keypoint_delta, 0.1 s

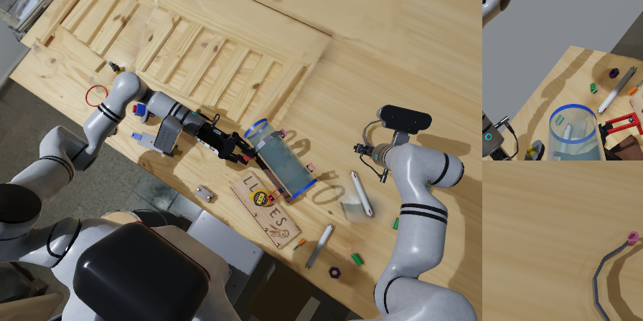R 290 724 172, 8 94 32, 96 1 -28, 4. L -52 624 138, 82 33 -48, -53 75 -39, 28. Camera 763, -10 97 20, 99 10 0

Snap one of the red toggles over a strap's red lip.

R500500500504500499495500501 L499501500501498502497505498
